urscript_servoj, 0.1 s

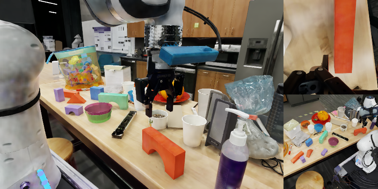R joints 0 -36 -45 -160 -31 129 -86, 260 -226 158, -1 1 -100, -92 39 1, 67. Camera -92 -425 345, 76 56 -32, 59 -81 -1
servoj([0.0081, -0.6197, -0.7898, -2.7988, -0.5338, 2.2472, -1.4973])
rq_move(59)

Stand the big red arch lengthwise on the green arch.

servoj([0.0194, -0.5865, -0.8310, -2.8037, -0.5586, 2.3040, -1.5300])
rq_move(62)
